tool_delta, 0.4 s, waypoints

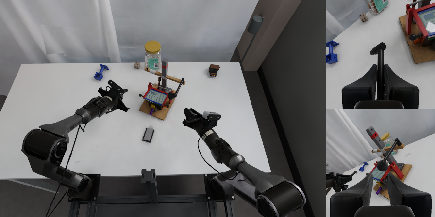R 120 742 417, -46 17 87, 75 59 29, 23. L -205 816 538, 20 69 69, 80 29 -52, 11. Camera 951, 1 87 50, 100 -1 0

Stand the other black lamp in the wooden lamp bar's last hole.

R479495488501487441501 L593498513471495456489
